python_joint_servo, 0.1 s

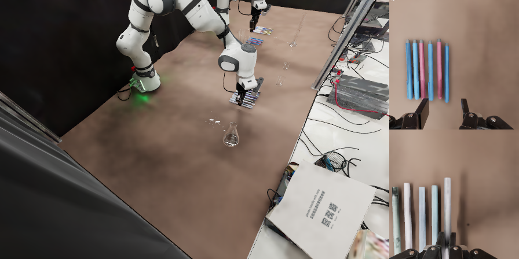R joints 17 36 -5 -106 5 144 4, 633 -395 43, 1 0 -100, 6 -100 0, 9. L joints -35 -1 7 -150 2 149 -30, 383 332 119, 0 0 -100, 3 -100 0, 44. Camera 886 -1148 840, -38 45 -81, 82 56 -8
right.servo_j([0.291, 0.633, -0.092, -1.851, 0.083, 2.515, 0.070])
right.gripper.move(0.009)
left.servo_j([-0.615, -0.023, 0.129, -2.625, 0.032, 2.596, -0.532])
left.gripper.move(0.044)

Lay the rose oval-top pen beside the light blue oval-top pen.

right.servo_j([0.291, 0.629, -0.092, -1.859, 0.082, 2.515, 0.068])
right.gripper.move(0.000)
